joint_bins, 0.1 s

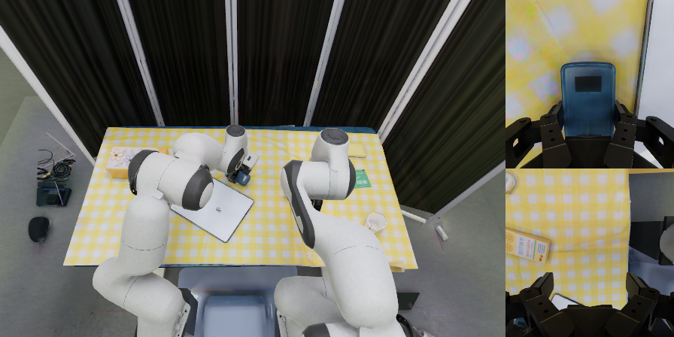R joints 0 -40 1 -154 0 111 46, 323 -251 303, -3 -1 -100, -100 1 3, 85. L joints -22 34 0 -115 0 148 50, 560 23 22, 0 0 -100, -90 44 0, 52. Camera -152 -47 1243, 53 0 -85, 4 -100 2

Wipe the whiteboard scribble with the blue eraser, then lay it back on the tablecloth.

128 128 128 128 128 128 128 255 128 128 128 128 128 128 128 255
